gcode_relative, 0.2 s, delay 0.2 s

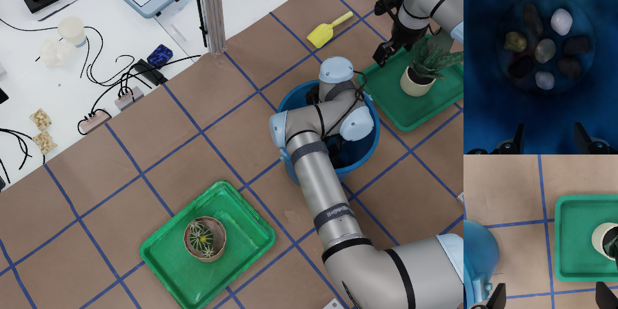R 505 -239 326, 2 -1 -100, -9 -100 1, 88. L 440 24 196, -22 8 -97, -33 -94 0, 52. Camera 158 520 1454, 32 -20 -93, -61 -79 -4

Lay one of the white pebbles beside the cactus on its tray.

T2 G91 G1 X-0.8 Y0.3 Z-11.5
